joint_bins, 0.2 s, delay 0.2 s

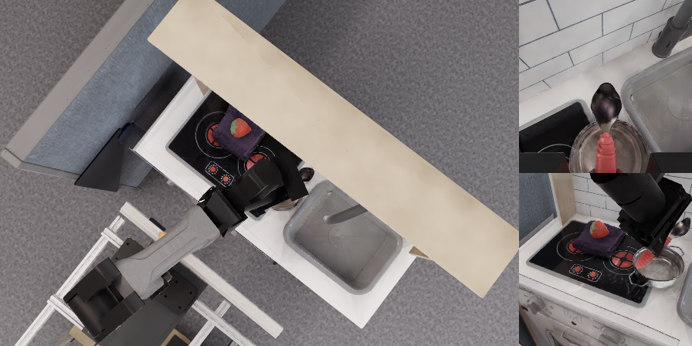R joints -13 82 46 -16 10 12, 320 -98 69, 56 -32 -77, -49 -87 1, 18. Camera 255 -117 1251, 6 5 -100, 61 -80 -1

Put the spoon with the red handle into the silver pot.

127 131 123 136 127 128 15
